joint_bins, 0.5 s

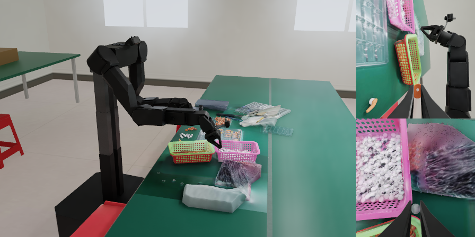R joints -44 5 7 -49 -9 8 62, 654 -201 102, 51 8 -86, 17 -99 1, 12. L joints 2 3 -1 98 71 9 -59, 420 43 134, 55 -81 -23, -1 -27 96, 10. Camera 989 -1731 815, -32 88 -34, 94 34 0

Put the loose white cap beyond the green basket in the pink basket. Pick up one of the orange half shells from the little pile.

108 110 136 170 134 125 109 20 127 124 122 128 140 133 141 13
